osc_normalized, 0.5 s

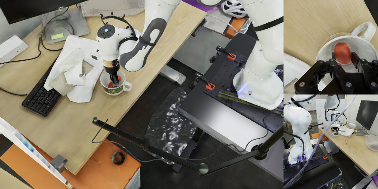R 530 321 59, 0 0 -100, -80 61 0, 43. Camera -9 835 1183, 30 -41 -86, -81 -59 0

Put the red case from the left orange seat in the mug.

[-0.001, -0.006, 0.002, -0.004, -0.001, -0.002, -0.31]
